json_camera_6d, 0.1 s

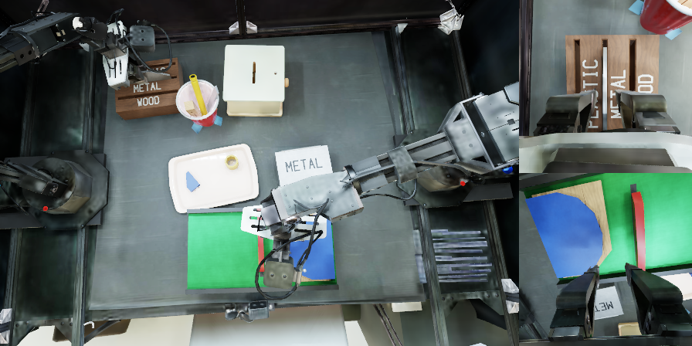R 48 117 685, 5 33 94, -99 -9 8, 31. L -296 -250 839, 32 16 93, 13 97 -21, 22. Camera 852, -1 -21 -98
{"right": {"position": [0.048, 0.117, 0.685], "rotation": [-0.114, 0.940, -0.322, -0.992, -0.093, 0.080], "gripper": 0.031}, "left": {"position": [-0.296, -0.250, 0.839], "rotation": [0.937, -0.189, -0.292, 0.129, 0.969, -0.212], "gripper": 0.022}}

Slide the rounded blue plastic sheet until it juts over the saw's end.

{"right": {"position": [0.067, 0.159, 0.695], "rotation": [0.041, 0.977, -0.207, -0.994, 0.062, 0.095], "gripper": 0.031}, "left": {"position": [-0.296, -0.244, 0.842], "rotation": [0.941, -0.183, -0.286, 0.120, 0.967, -0.225], "gripper": 0.022}}
